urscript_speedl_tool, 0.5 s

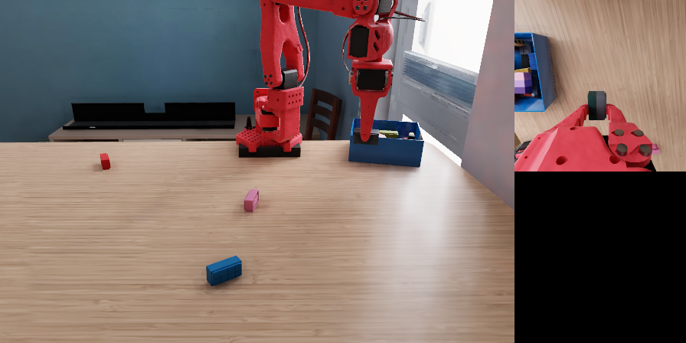R 142 160 526, 0 100 0, -25 0 -97, 20. Camera 238, 0 38 92, 100 0 0

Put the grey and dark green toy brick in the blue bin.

speedl(in_tool([0.017, -0.203, 0.007, 0.00, 0.00, 0.02]), a=5)
rq_move(227)
